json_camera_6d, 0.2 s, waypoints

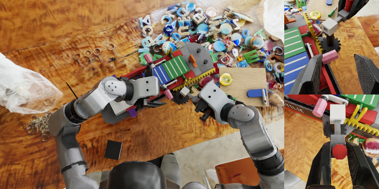R 160 20 718, -49 -25 84, 65 -74 17, 18. L 60 4 711, 84 9 54, 4 97 -23, 40. Camera 846, 0 -23 -97
{"right": {"position": [0.160, 0.020, 0.718], "rotation": [-0.576, -0.629, -0.522, 0.655, -0.737, 0.167], "gripper": 0.018}, "left": {"position": [0.060, 0.004, 0.711], "rotation": [0.544, -0.210, -0.812, 0.037, 0.973, -0.227], "gripper": 0.040}}

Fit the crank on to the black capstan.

{"right": {"position": [0.155, 0.015, 0.719], "rotation": [-0.573, -0.632, -0.521, 0.659, -0.734, 0.166], "gripper": 0.000}, "left": {"position": [0.060, 0.005, 0.710], "rotation": [0.544, -0.205, -0.814, 0.042, 0.975, -0.217], "gripper": 0.040}}
